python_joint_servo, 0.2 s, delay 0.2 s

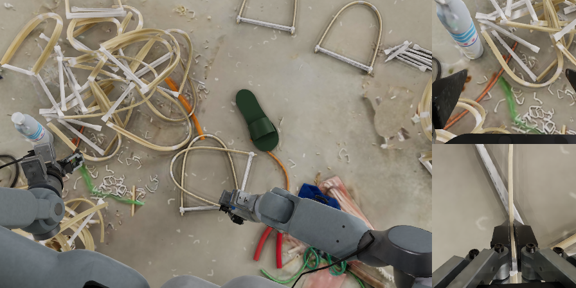R joints -13 80 -84 68 42 -23 -12, 306 130 29, -2 44 -90, 100 4 0, 4. L joints 76 13 32 -113 -120 -36 -20, 252 585 251, 54 37 -76, 57 -82 1, 96. Camera 92 79 1454, 26 10 -96, 36 -93 0
right.servo_j([-0.228, 1.389, -1.461, 1.187, 0.736, -0.405, -0.205])
right.gripper.move(0.004)
left.servo_j([1.321, 0.233, 0.556, -1.977, -2.091, -0.627, -0.349])
left.gripper.move(0.096)

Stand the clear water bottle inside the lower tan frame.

right.servo_j([-0.228, 1.389, -1.460, 1.187, 0.733, -0.406, -0.206])
right.gripper.move(0.000)
left.servo_j([1.308, 0.258, 0.643, -1.830, -2.191, -0.633, -0.132])
left.gripper.move(0.101)
